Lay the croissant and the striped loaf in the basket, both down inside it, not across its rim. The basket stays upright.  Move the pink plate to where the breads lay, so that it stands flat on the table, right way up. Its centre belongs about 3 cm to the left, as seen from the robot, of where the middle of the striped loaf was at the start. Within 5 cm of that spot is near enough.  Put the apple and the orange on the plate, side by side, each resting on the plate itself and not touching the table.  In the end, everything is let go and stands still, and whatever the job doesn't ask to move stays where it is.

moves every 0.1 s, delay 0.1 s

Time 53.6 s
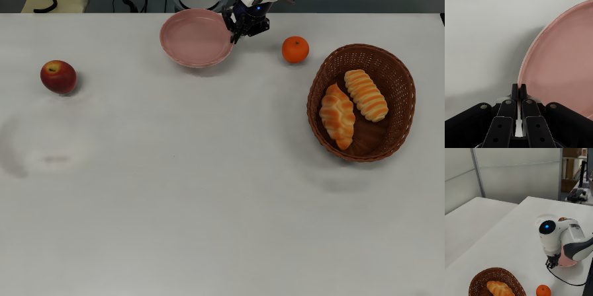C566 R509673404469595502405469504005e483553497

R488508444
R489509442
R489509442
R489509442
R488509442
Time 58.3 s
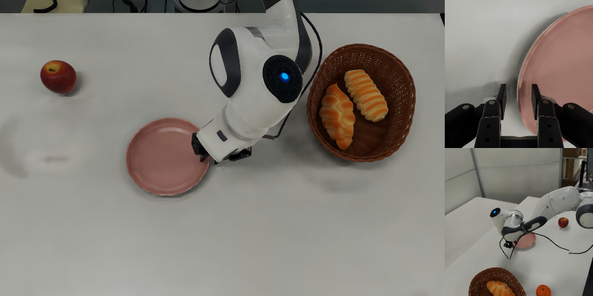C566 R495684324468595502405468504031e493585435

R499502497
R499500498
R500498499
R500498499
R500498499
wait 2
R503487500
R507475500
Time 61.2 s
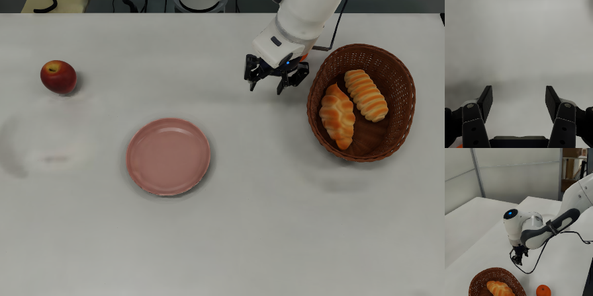C566 R530669367487599501401487502072e492560468

R523497557499502496517
R522497557499502496508
R522497557499502496500
R521498556499502495500
R520499556499502495500
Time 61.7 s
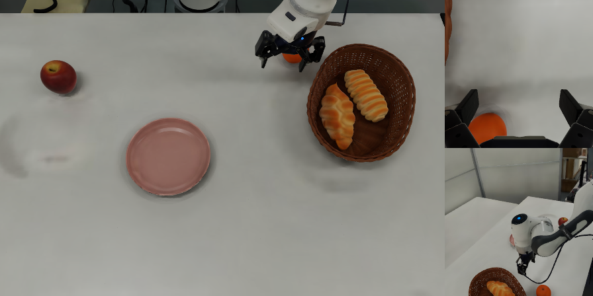C566 R540669383492600501400492502090e491556478

R519499555499502496500
R511499543499503497500
R510500540499503498500
R508501536499503497500
R508501535499502497500
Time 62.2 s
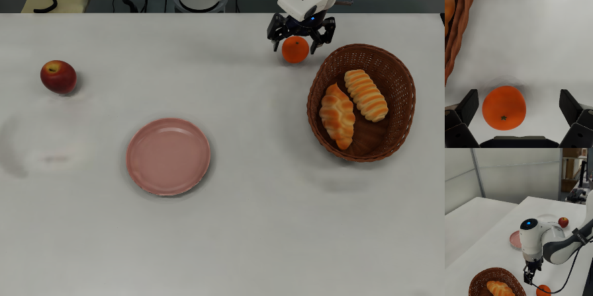C566 R548669395496600501400496502090e490554485

R506501531500502498500
R504502529
R503502526
R502503524499503499500
R501503522499503498500
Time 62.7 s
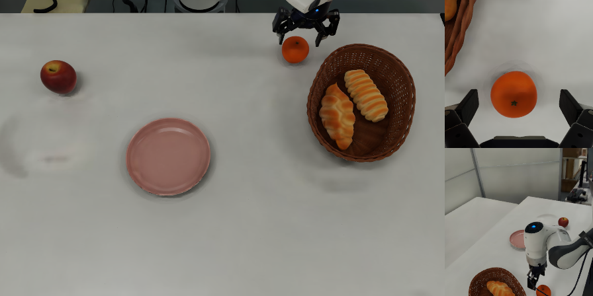C566 R552670401498600501400498502090e490554489

R500503522499503498500
R500503522
R500503522
R499502520
R498501517
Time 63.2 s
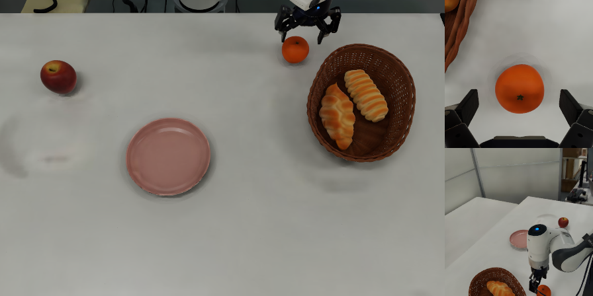C566 R553672403500600500400500502090e490554490

R496500515
R496500514
R496500513
R496500513
R496500513
R496500513
R496500513
R496499512
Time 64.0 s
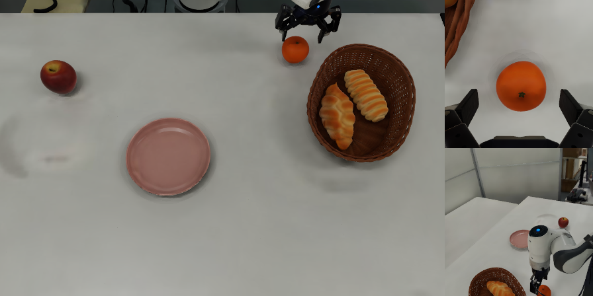C566 R553672405500600500400500503090e489554491

R496498509
R497498505
R498499502
hold
hold
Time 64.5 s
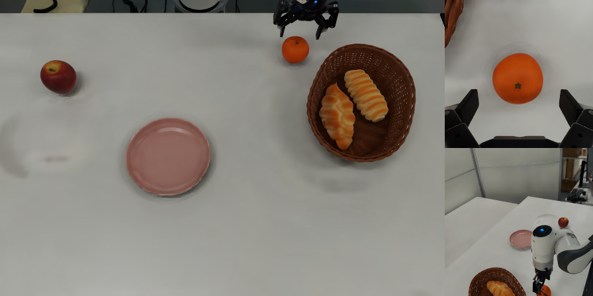C566 R552671407500600500400500504090e489553494

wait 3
R501512499
R501524499
R501530499
R502533498
R502531497
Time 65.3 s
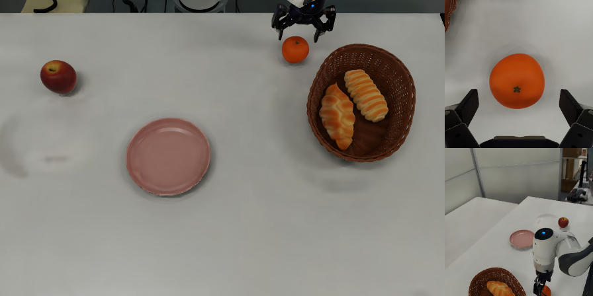C566 R552677408501600499400501505090e489554492

R502528496
R501527496
R501526495
R500520495
R500514495
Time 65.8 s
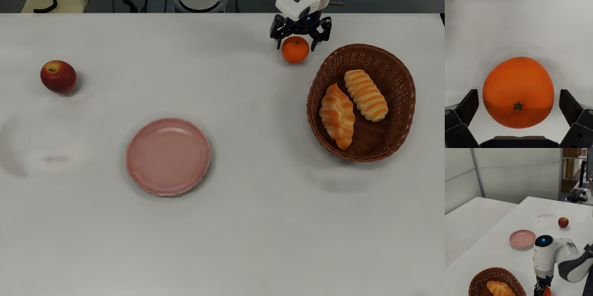C566 R553685408502600500400502506090e491554487

R499508495500498502460
R499505495500498502460
R499504495500498502460
R499504495500498502460
R499504495500498502460
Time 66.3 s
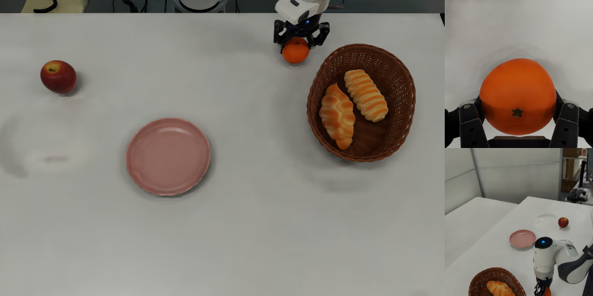C566 R553686408502600501400502506066e492555486

R499504495500498502460
R499504495500499502460
R500504495
R500503496
R500502496
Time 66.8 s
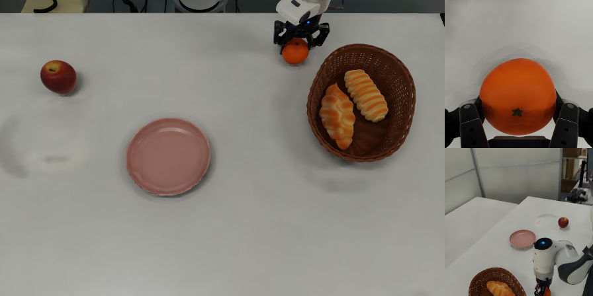C566 R553687408500600500400500504066e492555485

R500502496
R500494496
R500485497
R499475498
R499467500
R498462502
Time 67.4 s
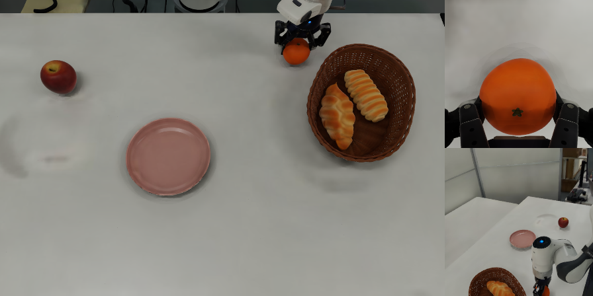C566 R553683406500600500400500505066e491554487

R498460505
R498469506
R498478507
R499486508
R499491508
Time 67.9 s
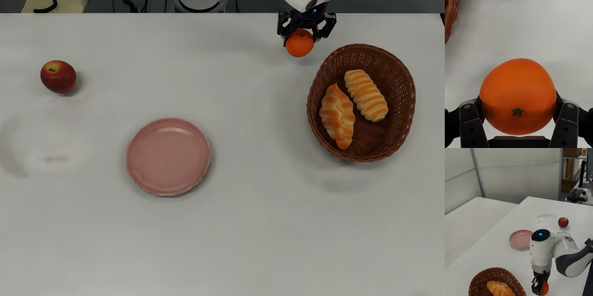C566 R552676405499600499400499505066e490554490

R500492508
R500492508
R500492508
R500492508
R500492508
R500493507
R500494505
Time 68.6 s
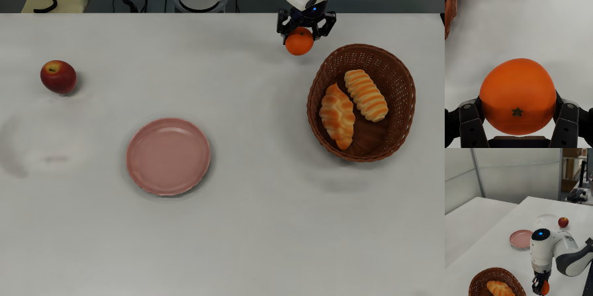C566 R552675406499600500400499506066e490554491

R500497503
R500499502
hold
hold
hold
hold
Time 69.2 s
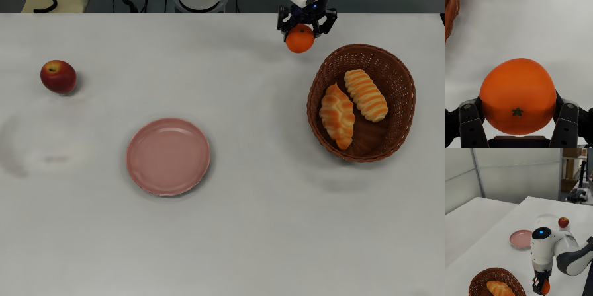C566 R552674407499600500400499505066e489554492

hold
hold
hold
hold
R491500491
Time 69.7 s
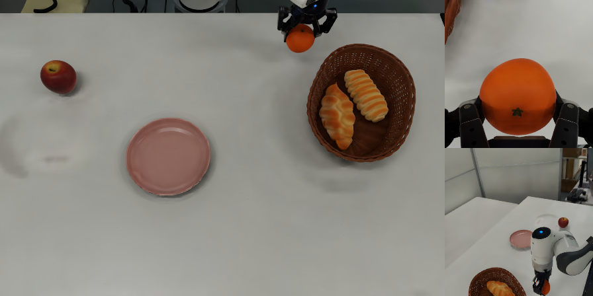C566 R553674407500600500400500504066e489554492

R482500481500499500490
R473500471
R468501463500499500490
R467501459
R469502457500498500490
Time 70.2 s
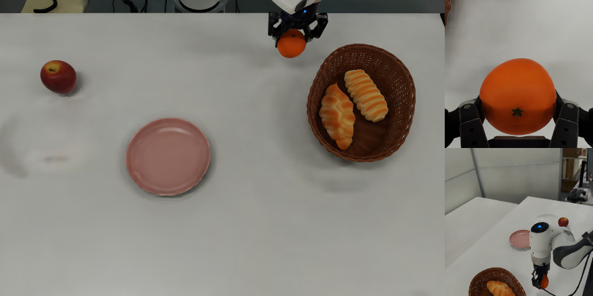C566 R544673400501600500400501504066e488554490

R470503456
R470505455
R470506455500498502490
R469506454500497502490
R468506454500497503490
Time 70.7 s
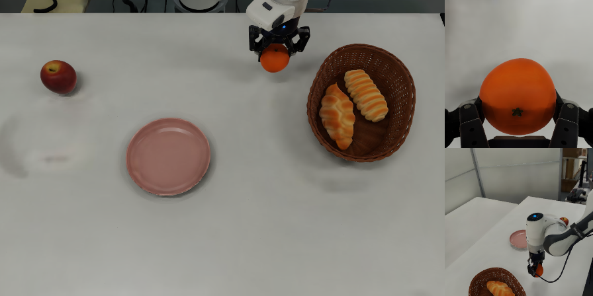C566 R533672387503600500400503502066e487554485

R468506453500497503490
R467506453501498503490
R467506453501498503490
R467506453501498503490
R466507452500498503490
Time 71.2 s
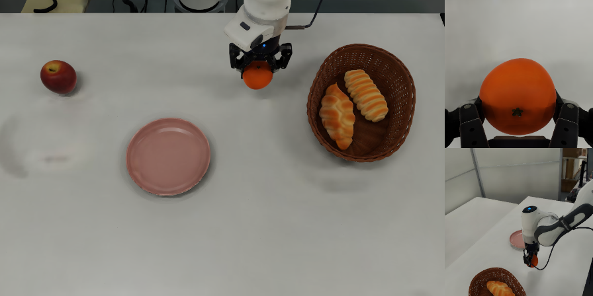C566 R521672373503600500400503500066e487556477

R466507453500497503490
R466508453501497503490
R465508453501498503490
R465508452501498503490
R465508452501498503490
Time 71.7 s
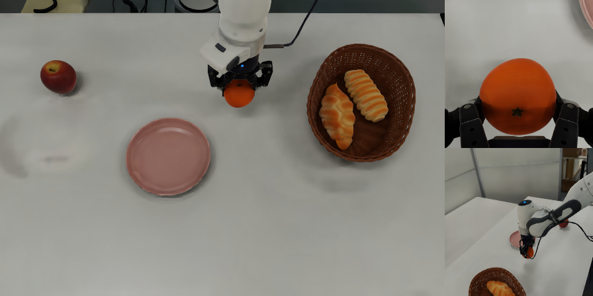C566 R509672359503600500400503498066e486560467

R465508452501498503490
R465509452501498503490
R465509452501498503490
R465509451501498503490
R465509451500498503490
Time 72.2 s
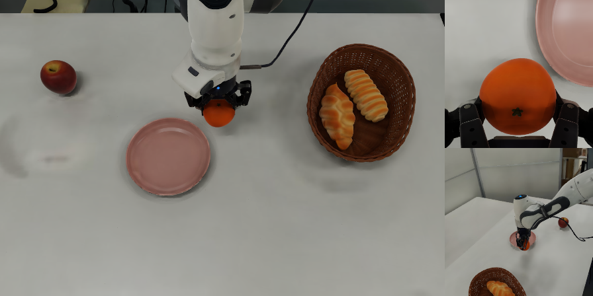C566 R497671345503600500400503496066e484564457

R465510451500498503490
R465511452501498503490
R465511452501498503490
R465512451501498503490
R465514451501498503490
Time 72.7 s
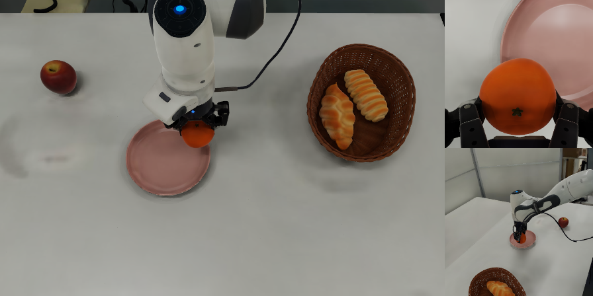C566 R486671333502600500400502494066e482571448

R465515451501498503490
R467518453501498503490
R470520456
R475521462
R481524470
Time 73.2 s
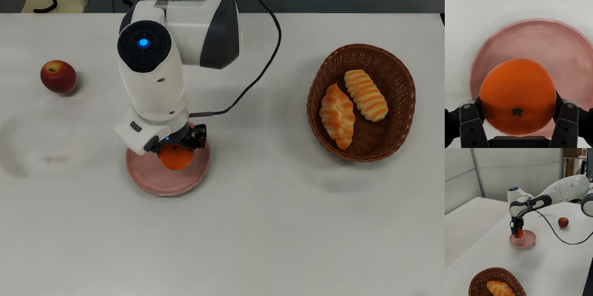C566 R476674321502600500400502492066e479580438

R487526476
R491526482
R493522486
R494520488
R494519490
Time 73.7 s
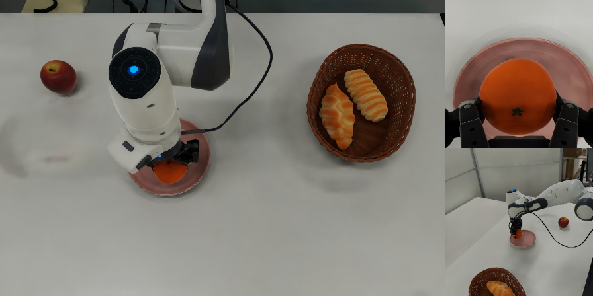C566 R474679317502600501400502491066e478586433

R494519490
R494520491
R494521490
R494518489
R494516489
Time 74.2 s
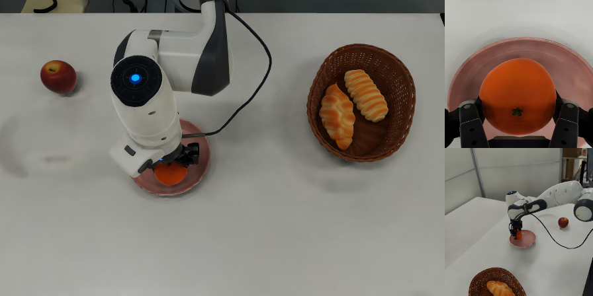C566 R474682317502600502400502491066e478587432

R494513489498500502490
R494512489498500502490
R494511489498500502490
R494511489498500502524
R495511489498500502524
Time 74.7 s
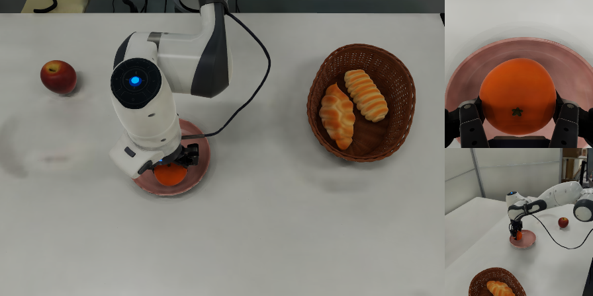C566 R474683317502600502400502491066e478587432

R495511489498500502524
R495511489498500502516
R495512489498500502507
R496511491
R496509493
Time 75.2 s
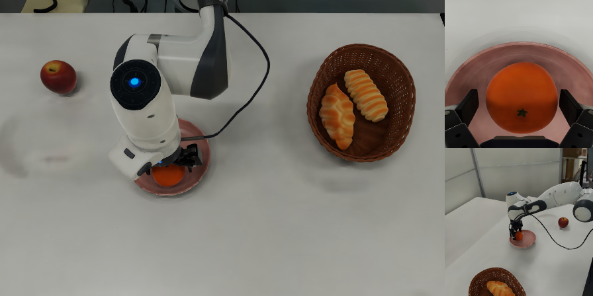C566 R473684316502600501400502491090e478588432

R497505495
R497503495
R497503496
R497503497
R497504497
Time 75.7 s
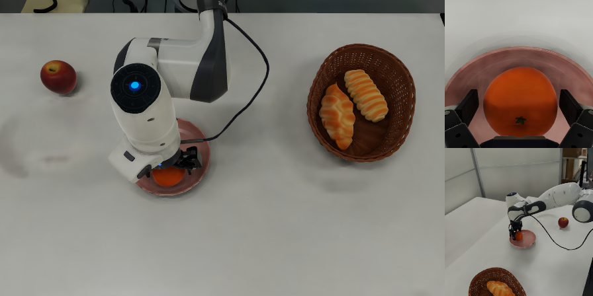C566 R473685315502600501400502491090e478589431

R497504497
R498504497
R498504497
R498504497
R498504497
R498504497
R498503497
R498502498
R498501499
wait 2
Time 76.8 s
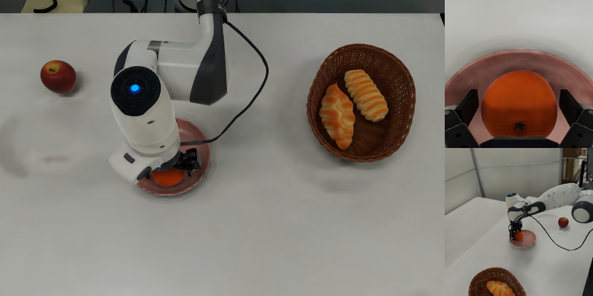C566 R473686314502600500400502491090e478590431

hold
R499486500
R499473500
R497461503
R494453509
R485456521502501501500
R476462530
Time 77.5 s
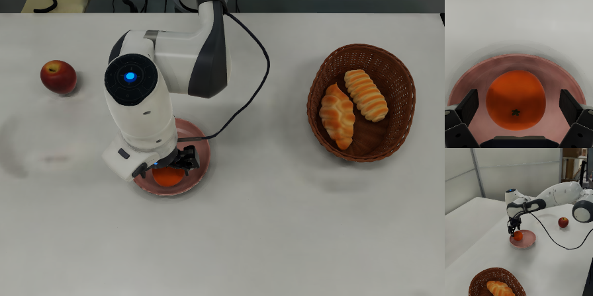C566 R471675312500600498400500491090e477587432

R469473539503502500500
R465482546503502499500
R465488551503502499500
R466491552502502499500
R468493551
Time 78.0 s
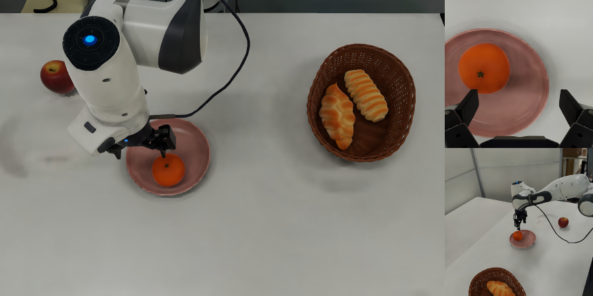C566 R457668321499600500400499494090e474580439

R469495551501502499500
R470496550
R470497550
R471497549500501498500
R471497549500502498500
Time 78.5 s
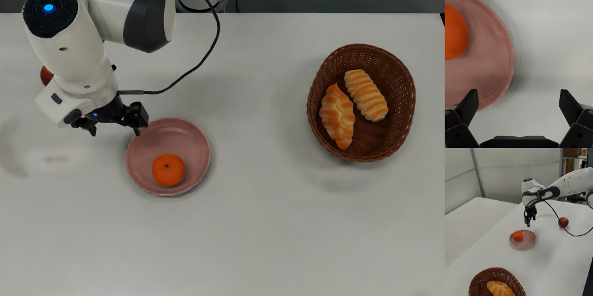C566 R442668334498600501400498496090e471572447

R471497548
R472497548
R473497547499502498500
R473497546499502498500
R474497546499502498500
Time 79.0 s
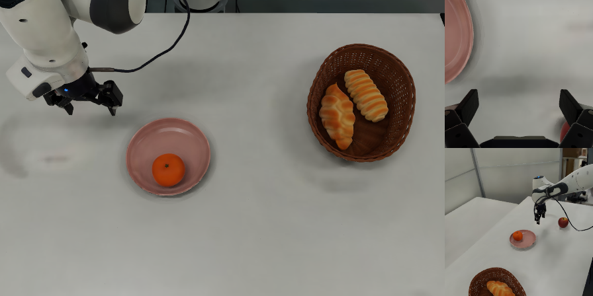C566 R427667346498600501400498499090e468568454

R474497546499502498500
R474498545499502497500
R474498545499502497500
R474498544498502497500
R475498542498502497500
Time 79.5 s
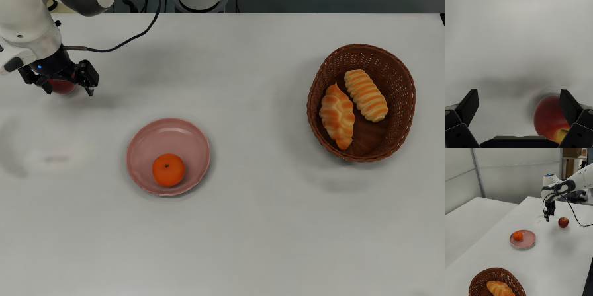C566 R413667359498600502400498501090e465564460

R487498533498501497500
R491498530498501497500
R494498526498501497500
R493498526498501497500
R496498522498501497500
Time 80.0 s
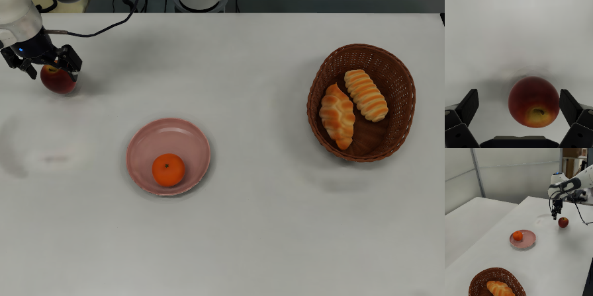C566 R403667368498600502400498502090e464563463

R498498520498501497500
R500498518498501497500
R501499517498501497500
R502499516497501497500
R503499515497501497500
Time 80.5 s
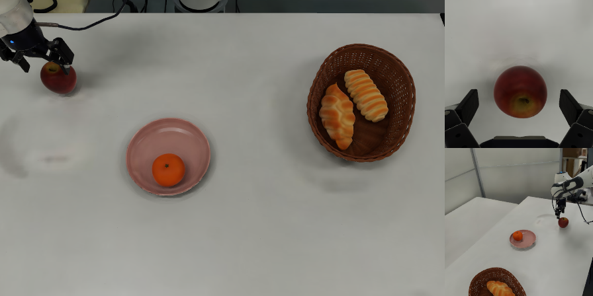C566 R399667372498600502400498503090e463562465

R503498515497501497500
R504498515498501497500
R505498514498501497500
R507498512498501497500
R509498510498501497500
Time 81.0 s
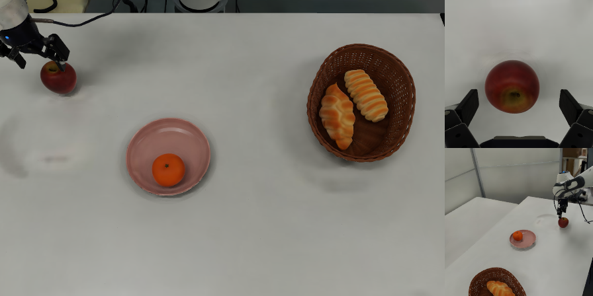C566 R396667374498600502400498503090e463562466

R510498509498501497500
R510498509498501497500
R510498509498501497500
R510498509498501497500
R509498508
R507498505
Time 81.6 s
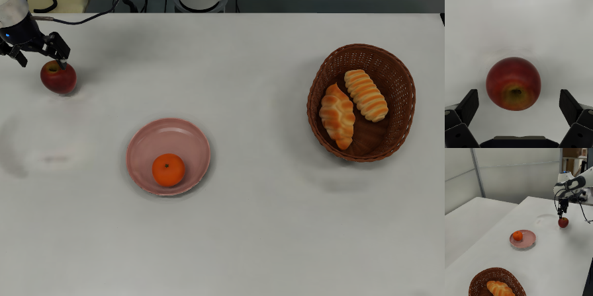C566 R397667376500600501400500504090e463561467

R505499502
R503500500
R501501498
R500502497
R500502497
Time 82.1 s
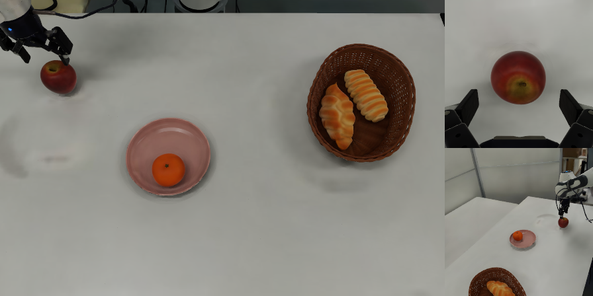C566 R399666377501600500400501505090e464560469

R500502497
R500502497
R500501496
R500501496
R500501496
R500501497
R499512497
R499522497
R498531497
R497537497
R497535496
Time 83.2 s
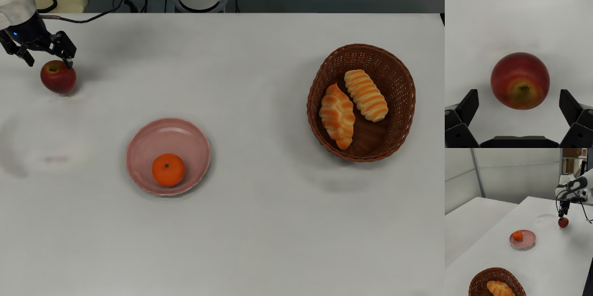C566 R399672377501600500400501504090e463561468

R496531495
R497526495
R497524495
R497523495
R497524495
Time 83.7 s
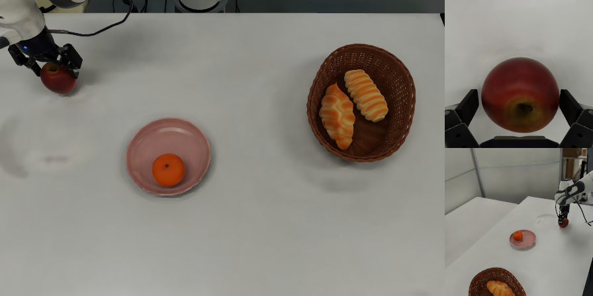C566 R399681377500600500400500505090e462563465

R497518495
R497513496
R497508496500499500460
R497506496500499500460
R497505496500499500460
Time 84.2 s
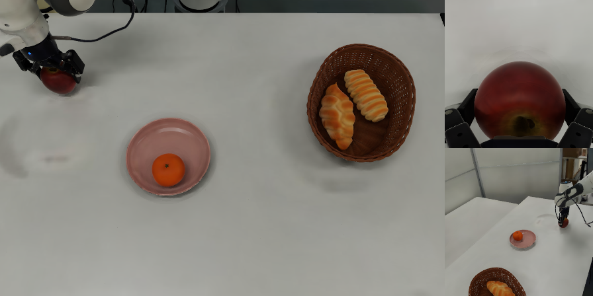C566 R399684377500600500400500504080e461564463

R497505496500500500460
R498505496501500500460
R498505496501500500460
R498505496
R498505496
R498505496
R498505496
R498497496
R498487496
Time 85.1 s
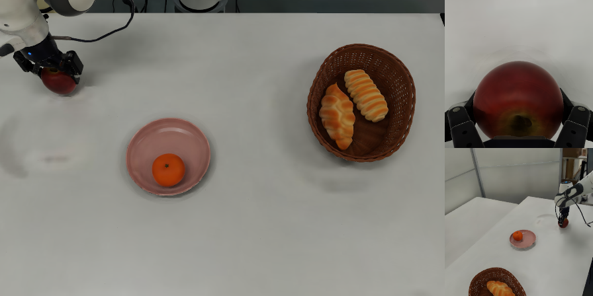C566 R399684377501600500400501504079e461564463

R498477497
R498469500
R499464502
R500461505
R501468507
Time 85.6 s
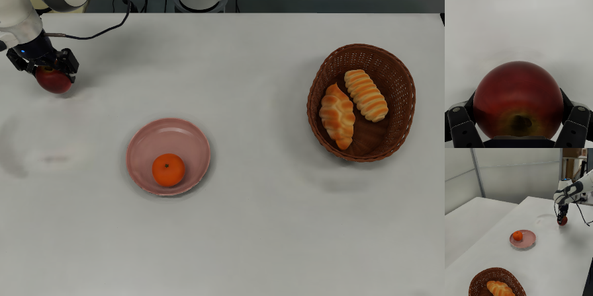C566 R398677374501600499400501503079e461563464

R501477508
R500485509
R500490509
R499491509
R499492508
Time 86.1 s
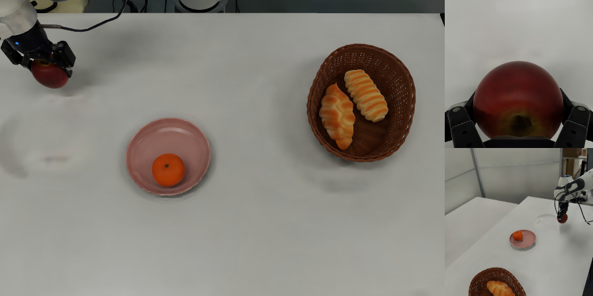C566 R399674375501600499400501503079e462562466

R499492507
R499493506
R499493506
R499493506
R499493506
R499493506
R499493505
R500495504
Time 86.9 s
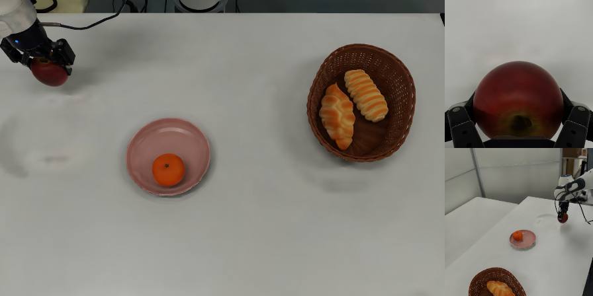C566 R399672376501600500400501503079e462562466

R500497502
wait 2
R501502500
R501503500
R501502500
R501502500
R501502500
R501502500
R501502500
R512502494
R524502487500499500490
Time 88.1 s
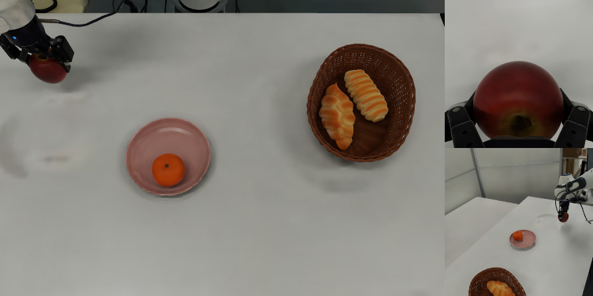C566 R399671376501600500400501504079e463561467

R535502481500498500490
R542502478
R544502477500497500490
R544501477
R544501478499497500490
